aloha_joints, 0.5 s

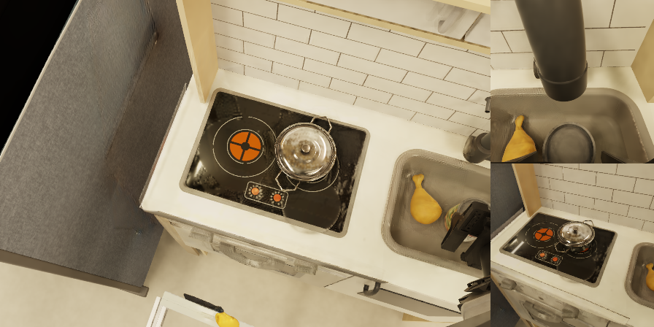R joints -50 133 68 21 -42 -30, 387 -314 63, 86 1 -51, 0 -100 -3, 74. Camera 149 -3 819, 29 10 -95, 30 -96 -1
[-0.880, 2.327, 1.195, 0.372, -0.738, -0.527, 1.00]

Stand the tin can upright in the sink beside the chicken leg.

[-0.919, 2.143, 1.159, 0.210, -0.760, -0.572, 1.00]
